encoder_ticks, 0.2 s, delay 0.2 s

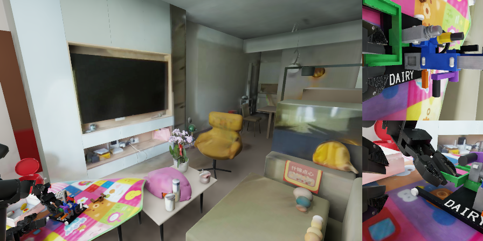R joints 19 -28 58 -115 -82 -18 -17, 221 96 69, 64 62 -45, -28 -36 -89, 19. L joints -15 43 -41 -85 17 -3 -54, 365 76 39, 6 -86 -50, -100 -8 3, 18. Camera -243 -1218 1021, 89 39 -24, 41 -91 0
2266,1732,2713,734,1111,1842,1860,19,1879,2535,1580,1078,2243,2018,1438,18

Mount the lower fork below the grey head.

2266,1732,2713,734,1111,1842,1860,19,1878,2534,1579,1078,2242,2020,1439,30
